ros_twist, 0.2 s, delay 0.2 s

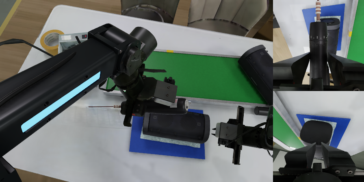R 310 -251 111, 25 58 -77, -97 10 -23, 13. L 326 0 253, -12 -31 -94, 99 -15 -7, 36. Camera 141 3 760, 41 3 -91, 9 -100 0

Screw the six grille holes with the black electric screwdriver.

right_twist: {linear: {x: -0.016, y: -0.019, z: -0.017}, angular: {x: -0.38, y: -0.27, z: -0.08}}
right_gripper: {position: 0.006}
left_twist: {linear: {x: 0.013, y: 0.102, z: -0.093}, angular: {x: 0.24, y: -0.04, z: 0.04}}
left_gripper: {position: 0.000}
